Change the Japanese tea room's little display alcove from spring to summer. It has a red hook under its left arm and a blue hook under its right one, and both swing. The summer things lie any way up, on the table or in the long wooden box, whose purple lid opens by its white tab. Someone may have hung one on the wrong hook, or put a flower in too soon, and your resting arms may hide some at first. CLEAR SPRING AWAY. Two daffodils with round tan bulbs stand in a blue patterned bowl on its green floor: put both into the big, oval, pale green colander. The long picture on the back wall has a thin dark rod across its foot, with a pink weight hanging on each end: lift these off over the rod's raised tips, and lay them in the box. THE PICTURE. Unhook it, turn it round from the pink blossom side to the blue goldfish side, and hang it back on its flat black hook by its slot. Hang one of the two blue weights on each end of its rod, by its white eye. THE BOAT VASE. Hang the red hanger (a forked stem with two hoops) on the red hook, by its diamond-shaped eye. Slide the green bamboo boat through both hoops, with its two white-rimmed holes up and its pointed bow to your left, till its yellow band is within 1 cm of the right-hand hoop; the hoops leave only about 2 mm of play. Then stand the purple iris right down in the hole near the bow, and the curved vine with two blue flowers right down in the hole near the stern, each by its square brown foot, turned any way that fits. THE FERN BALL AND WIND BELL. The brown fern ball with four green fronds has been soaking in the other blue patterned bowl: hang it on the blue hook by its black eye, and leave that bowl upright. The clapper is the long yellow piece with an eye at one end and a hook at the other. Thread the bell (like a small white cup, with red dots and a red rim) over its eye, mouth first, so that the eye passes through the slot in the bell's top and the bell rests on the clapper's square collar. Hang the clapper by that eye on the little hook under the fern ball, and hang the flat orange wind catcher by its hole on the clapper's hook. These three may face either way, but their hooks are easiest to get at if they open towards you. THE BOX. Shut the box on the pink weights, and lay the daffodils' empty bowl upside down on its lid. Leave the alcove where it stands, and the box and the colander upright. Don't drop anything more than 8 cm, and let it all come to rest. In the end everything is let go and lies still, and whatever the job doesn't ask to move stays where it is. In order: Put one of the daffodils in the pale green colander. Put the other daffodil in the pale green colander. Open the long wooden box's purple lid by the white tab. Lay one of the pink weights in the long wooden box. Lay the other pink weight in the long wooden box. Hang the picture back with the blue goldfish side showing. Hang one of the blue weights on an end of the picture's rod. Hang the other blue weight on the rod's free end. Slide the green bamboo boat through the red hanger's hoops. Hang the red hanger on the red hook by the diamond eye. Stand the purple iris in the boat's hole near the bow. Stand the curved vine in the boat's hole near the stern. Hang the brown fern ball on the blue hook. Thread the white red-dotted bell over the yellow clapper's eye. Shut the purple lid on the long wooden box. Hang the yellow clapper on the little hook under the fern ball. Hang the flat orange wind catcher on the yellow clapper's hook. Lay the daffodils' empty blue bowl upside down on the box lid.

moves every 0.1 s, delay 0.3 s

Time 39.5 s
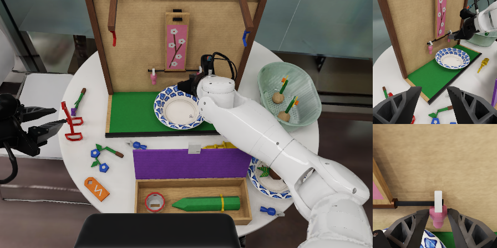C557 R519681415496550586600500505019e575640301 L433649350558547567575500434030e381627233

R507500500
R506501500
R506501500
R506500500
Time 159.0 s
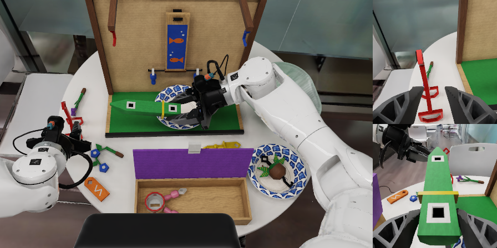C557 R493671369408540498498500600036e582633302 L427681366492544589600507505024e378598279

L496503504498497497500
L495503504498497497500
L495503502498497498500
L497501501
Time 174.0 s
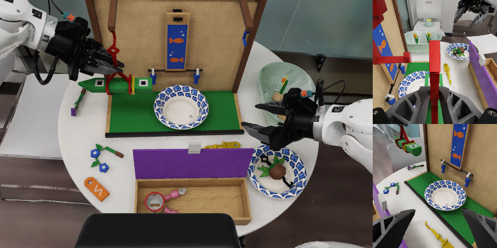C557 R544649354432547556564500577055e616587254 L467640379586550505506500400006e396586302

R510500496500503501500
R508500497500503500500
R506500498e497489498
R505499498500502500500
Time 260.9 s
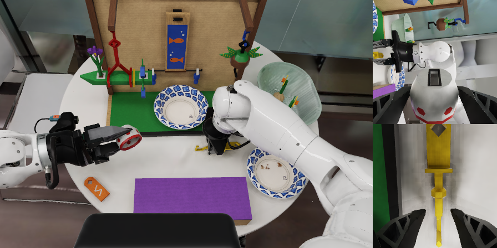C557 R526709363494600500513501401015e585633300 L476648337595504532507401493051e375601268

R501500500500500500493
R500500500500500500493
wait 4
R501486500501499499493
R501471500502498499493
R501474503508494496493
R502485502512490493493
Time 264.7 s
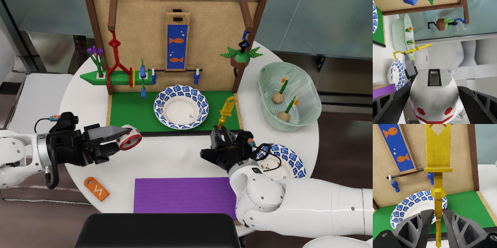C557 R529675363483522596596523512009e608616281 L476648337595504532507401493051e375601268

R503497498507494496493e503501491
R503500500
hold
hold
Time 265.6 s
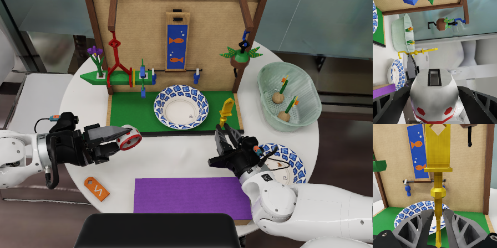C557 R530671362469507595595509530009e610615277 L477648338595506531510401489051e375601270

L531487510517504508490
L532486511517504508490
L532486513518504507490
L532486513517504507490
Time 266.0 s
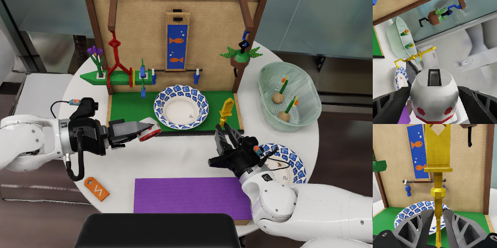C557 R530671362469507595595509530009e610615277 L489645342595512528522409465051e378600278

L518491508510502505490
L518490509510502505490
L525490513514503507490e513501519
L519489509511503504490e510502514
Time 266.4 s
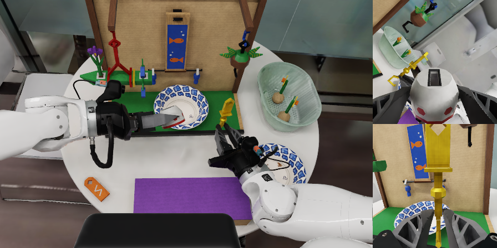C557 R530671362469507595595509530009e610615277 L501640347595515526528421445051e383599286

L519492510510502504490
L526493514514503507490
L531488515518504508490
L529491517518503508490
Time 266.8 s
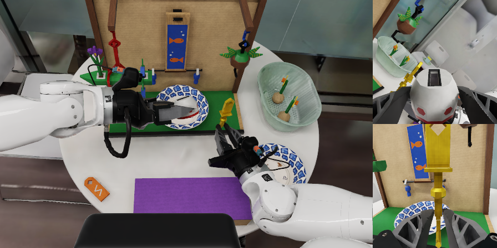C557 R530671362469507595595509530009e610615277 L508637351595519526532433433051e387598292

L530494515517504508490
L529497514517504508490
L517498509510502504490e514501511
L514502507508502504490e513503509
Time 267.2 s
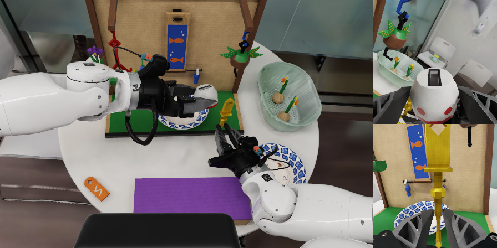C557 R530671362469507595595509530009e610615277 L521634358593526526535458416051e395595302

L517506508510503506490
L518503506510503505490
L513505506508502504490
L510507504506502503490
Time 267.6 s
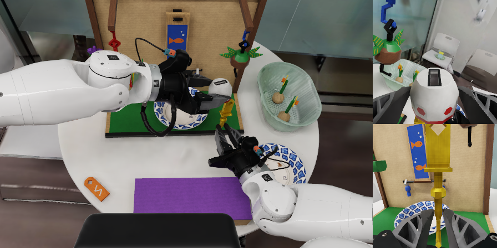C557 R530671362469507595595509530009e610615277 L529635361592529526534475409051e402594307

L508507503505502503490
L506506503504501503490
L506505502503501502490
L506504502504501502490
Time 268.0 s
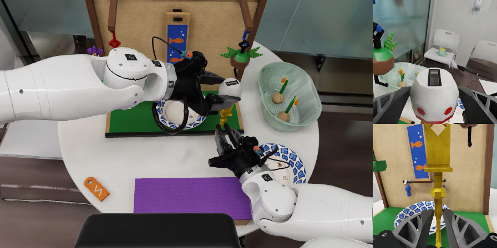C557 R530671362469507595595509530009e610615277 L533637363591531526532486406051e407594311

L505505502504501502490
L505504501503501502490
L503502501
hold
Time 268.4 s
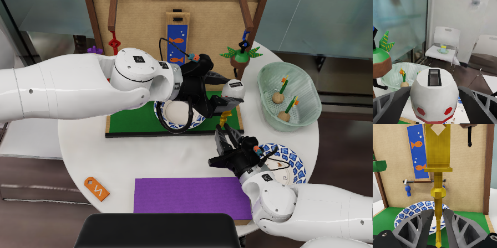C557 R530671362469507595595509530009e610615277 L536639363591532527531492405051e410593312

hold
hold
hold
L497508501
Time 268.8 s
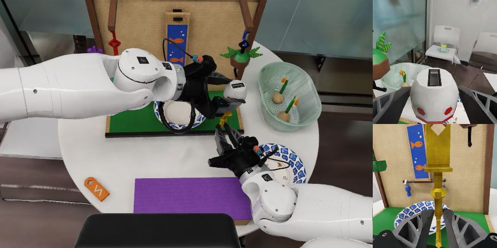C557 R530671362469507595595509530009e610615277 L536639364591533527530493405051e411594312

L496514502499499500490
L496516501
L497509501
L498507500
L499508500
L499509499
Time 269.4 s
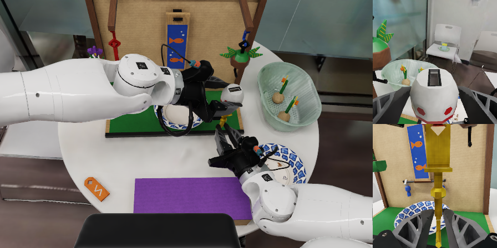C557 R530671362469507595595509530009e610615277 L535644364590534527531493405051e411595312

L499508499
L500507499
L500508499
L500506499
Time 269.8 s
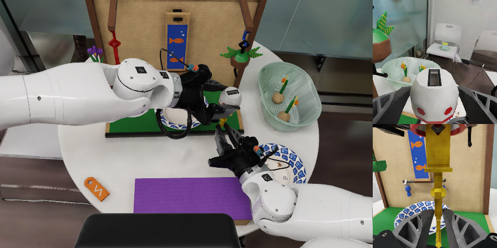C557 R530671362469507595595509530009e610615277 L535647364590533527531493405051e411596312

L500503499
hold
hold
hold
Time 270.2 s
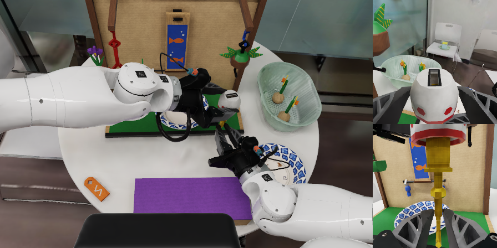C557 R530671362469507595595509530009e610615277 L535649364590534527531493405051e411597313

L500506499500500501490
L500512498
L499515498
L498515499
L499515499
L499515499
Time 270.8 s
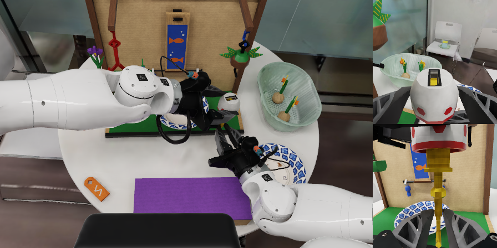C557 R530671362469507595595509530009e610615277 L535653363590534527531493405051e412599313

L499509499
L499507499
L500508499
L499510499
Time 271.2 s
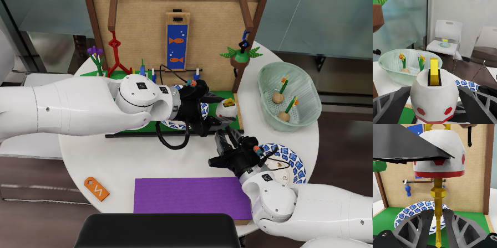C557 R530671362469507595595509530009e610615277 L534658363590534527532493405051e412601313

L499506500
L500504500
L500506499
L499508499
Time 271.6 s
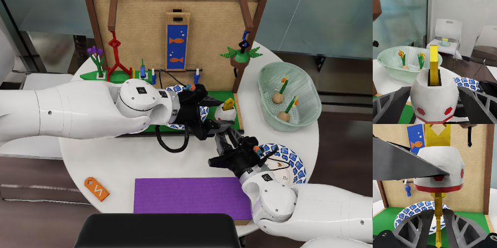C557 R530671362469507595595509530009e610615277 L534661363590534527532493405051e413602313

L499508500
L500504500
hold
hold
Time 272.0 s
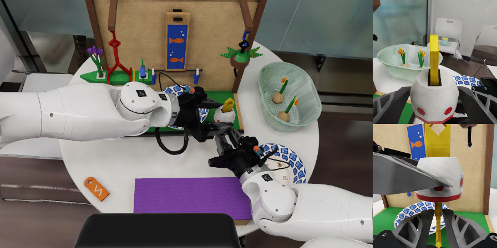C557 R530671362469507595595509530009e610615277 L534663363590534528532493405051e413603313

hold
L500500500501500500518
L500500500501500500518
L500501499500500500514
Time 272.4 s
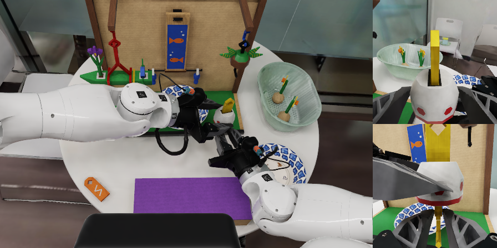C557 R530671362469507595595509530009e610615277 L534664363590534527532493405051e413604313

hold
hold
hold
hold
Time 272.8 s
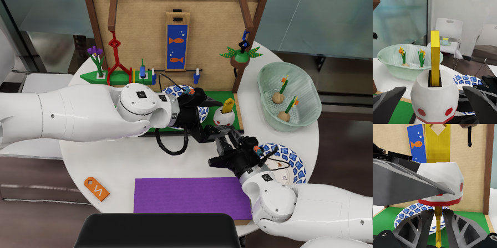C557 R530671362469507595595509530009e610615277 L534664363590534528532494405067e412603312

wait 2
L486495496
L472489492
L479491496
L480494493500498501500
L472495488500495501500
L469494489501495501500
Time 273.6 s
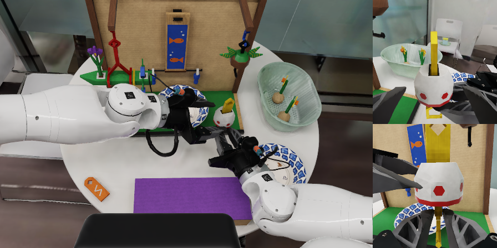C557 R530671362469507595595509530009e610615277 L527661361590534528532494405067e406601309

R509502510500505498493 L470495489500495501500
R518505520501510497493 L467495492500493502500e471500474
R520505524501511498493 L465496491500492502500e471501471
R513503516501507499493 L478495494500495500500
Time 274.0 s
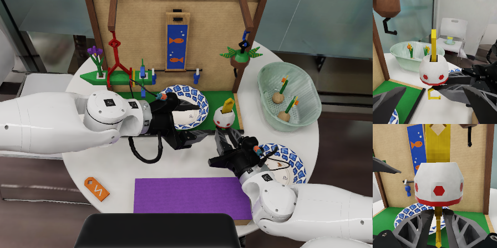C557 R531672363472507596596508527009e609615278 L515659356587535535539494408067e396599302

R508499518503506498493 L478496496500496501500
R507497525505508497493 L469496498500495502500
R506496529506510496493 L464495499499493502500
R504497520504507497493 L476496498499495501500
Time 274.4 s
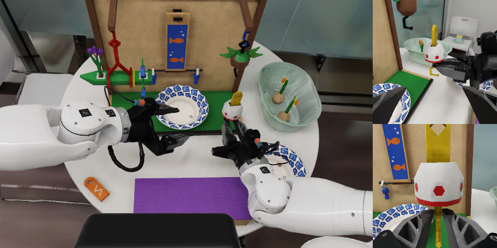C557 R538673371485505599599505515009e607618281 L503658353583537542547495412067e387599292

R501501515503506499493 L476495499500496501500
R503505517504509498493 L469495501499495502500
R500508518504510498493e480523513 L464495502499494502500
R500506512502506499493e486518506 L477496501500496501500
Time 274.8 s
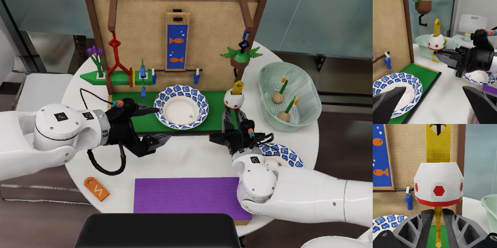C557 R539672379495500600600501505009e602622287 L492657353579539548553496415067e381597283

R500503505 L476496501500497501500
L469495501499496501500
L463494504499494502500
L476496502500496501500
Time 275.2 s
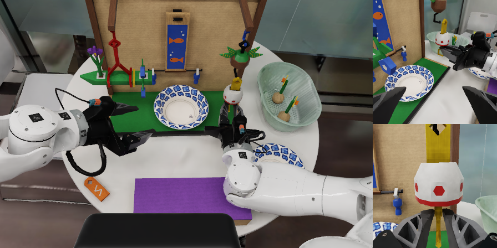C557 R540674385506496600600500494009e597628290 L479655353574542552559496419067e376596272

L476495502500497501500
L469494501499496501500
L463493504500494502500
L475495503500496502500
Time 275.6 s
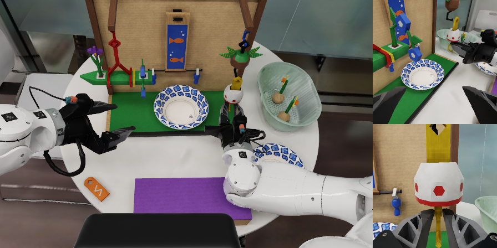C557 R540675385506496600600500494009e597629290 L467654353570544556564496423067e373596262

L476495501501497501500
L468494500501496501500
L463495500500495501500
L474495501500496501500
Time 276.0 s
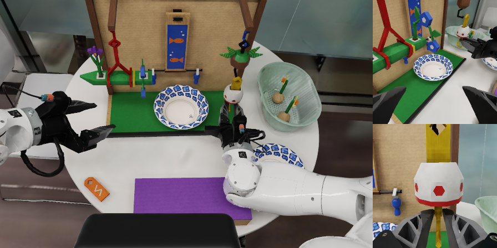C557 R540675385506496600600500494009e597629290 L456652353566546560568497427067e372597252

L479496500501497501500
L481496498501498501500
L481496498500497501500e501495487
L484496499e501494490
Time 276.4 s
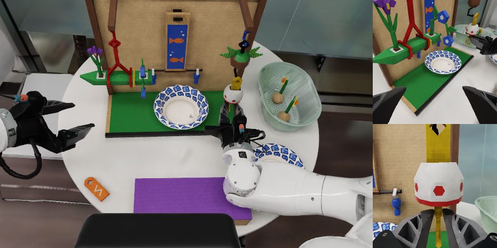C557 R540675385506496600600500494009e597629290 L444651352562547563572498430067e372597244

L488498499501498500500
L489499500
L492499499
L492499499500499501500
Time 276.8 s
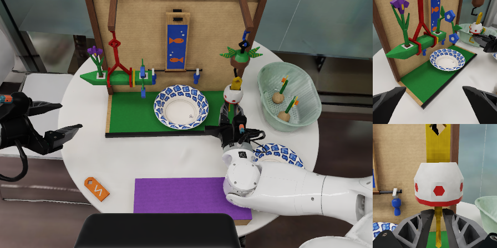C557 R540675385506496600600500494009e597629290 L438650351560547565574499433067e372596240

L492498500
L493498499
L493498500500499500500
L495499501
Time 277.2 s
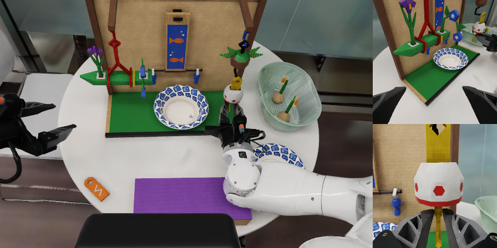C557 R540675385506496600600500494009e597629290 L435650350559547566575500434067e373596237

L497499501
L498499501
L498499500
L499499500
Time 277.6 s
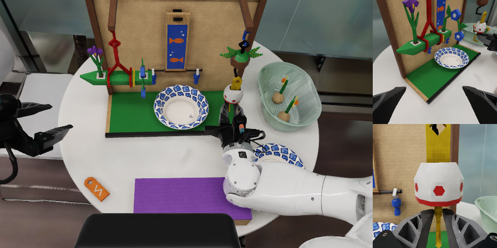C557 R540675385506496600600500494009e597628290 L434649350558547566575500434067e373596236

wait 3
R499500502499494500493
R497501505498488500493
R503499508498494500493
R503498510
R500498507
R500499506499500500493
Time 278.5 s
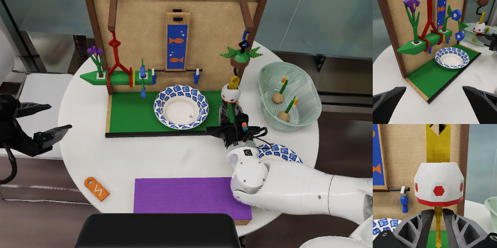C557 R539675387496498600600500504009e599626289 L433649350558547566575500434067e373596236

R501499507
R500497508
R500499505499500501493
R500502503
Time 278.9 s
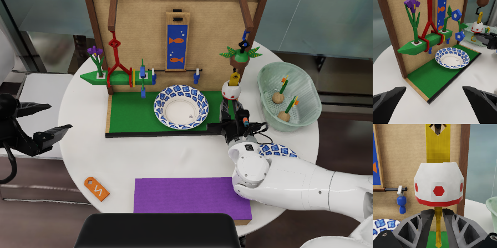C557 R539675390496500600600500504009e599626290 L433649350558547566575500434067e373596236

R501503501
R501503501
hold
hold
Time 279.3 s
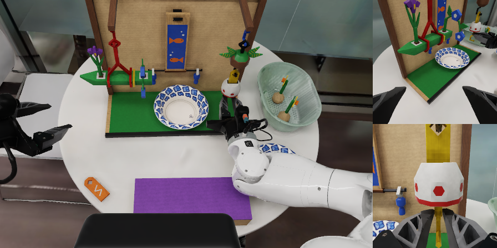C557 R539675391496501600600500504009e598626291 L433649350558547566575500434067e373596236

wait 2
R500500499500500500516 L502507497494495501500
R500500499500500500516 L503514494488489502500
R500500500500500500511 L506516491487489502495
L506516490487489501495
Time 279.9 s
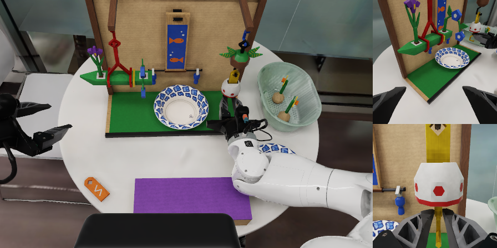C557 R539676391496500600600500504011e598626291 L433651350555550566578497437067e373596236

R501500485 L504518491487488500494
R501500471 L504519491487489500500
R502498466497497499500 L502521490487489499495
R504492468495494498500 L501521490487488499500
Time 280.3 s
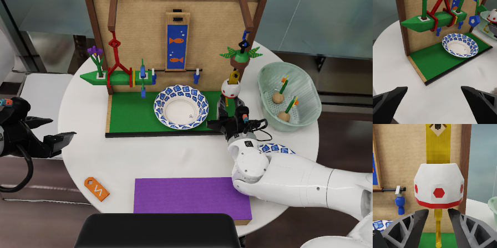C557 R539675390496500600600500504022e600625289 L434658346542564564588487455062e372596238

R509485474493490497500 L501522489486488499495
R510481478492487497500 L501521489487488498500
R513477480492487497500 L500522490487488498495
R512478479491486496500 L500522490486488498500
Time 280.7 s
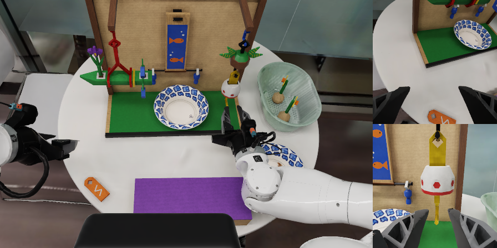C557 R540673376486507599599498514022e607618280 L434666342533575557594478475056e372596243

R513477480491487496500 L499521492486488498500
R513476482491487497500 L498521493486488498500
R512476482492487497500 L499521493486488498494
R514476482492487496500 L499520493486488498494
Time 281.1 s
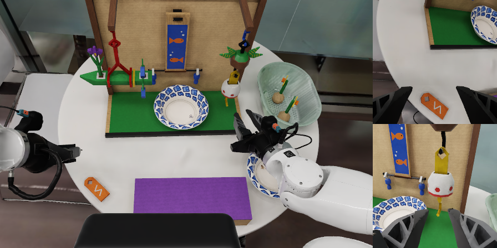C557 R545666368467522592593496535022e615603265 L435674338526584547596471498052e372597250

R513477481492487496500 L500520493486488498495
R513475482492487496500 L500519494486488498500
R513477482492487496500 L500518494486489499500
R515477485493488496500 L500517496486489500500
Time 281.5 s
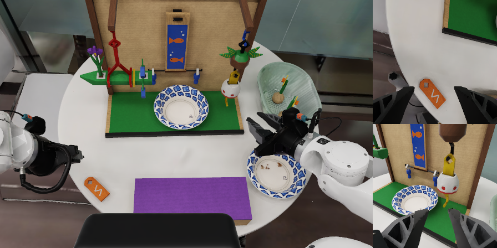C557 R550657359450536578584498555022e616594250 L435682335523592533592469522046e373597258

R511486492496494497500e498490494 L500511498492493500500
R506493500e499493499 L501511498491493500500
L503514495487490500500
L504514497486489500500
